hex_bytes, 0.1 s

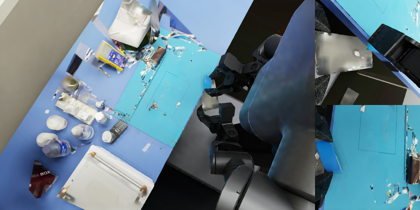R 216 847 249, -50 86 14, 38 7 92, 59. L 240 924 172, -8 71 70, 99 0 11, 81. Camera 869, 0 98 18, 100 0 0

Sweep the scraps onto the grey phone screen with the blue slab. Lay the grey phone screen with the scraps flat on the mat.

7F680480B800800800CDF7FA7FA80080080080093E
